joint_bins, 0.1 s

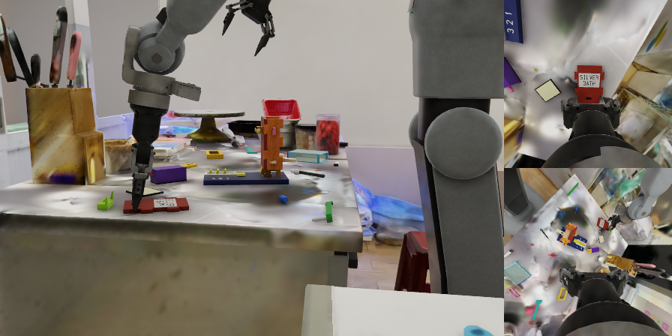R joints -106 -51 75 110 36 -10 -45, 500 -110 330, 37 28 -89, 70 54 46, 101. L joints 147 67 -56 -63 -2 -25 32, 621 288 12, 15 7 -99, -39 92 0, 84. Camera 256 1110 236, 17 -97 -18, -99 -17 0

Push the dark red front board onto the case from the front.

128 128 128 128 128 128 128 253 129 128 128 129 128 128 128 202
